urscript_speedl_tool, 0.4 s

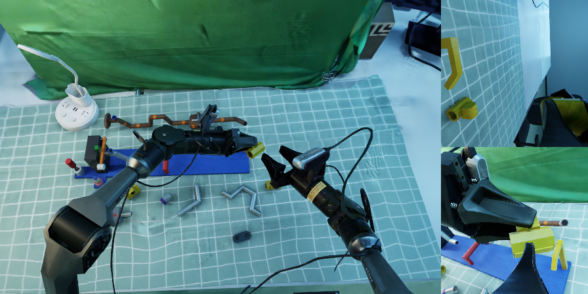R 148 700 315, -58 27 77, 81 32 49, 57. L 85 701 348, 93 33 16, 34 -93 -9, 22. Camera 902, 1 90 43, 100 -2 0

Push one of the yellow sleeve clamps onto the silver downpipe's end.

speedl(in_tool([0.007, -0.049, 0.045, 0.30, 0.00, -0.02]), a=5) # right
rq_move(101) # right
speedl(in_tool([0.043, 0.014, -0.051, -0.01, 0.07, -0.41]), a=5) # left
rq_move(230) # left
